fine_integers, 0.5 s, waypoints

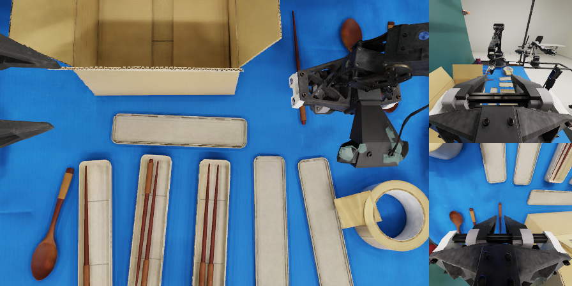R 63 -168 78, 1 15 -99, -6 99 15, 16. L -3 180 298, -1 -100 -1, -100 1 3, 61. Camera -135 12 681, 21 -2 -98, 1 -100 2
6253,-16834,7835,-927,31139,2421,1593,-304,17960,29840,12284,-11985,11701,6060

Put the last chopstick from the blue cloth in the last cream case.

12775,-16559,6180,-873,31258,1629,1642,-313,17940,29852,12293,-11966,11683,6060
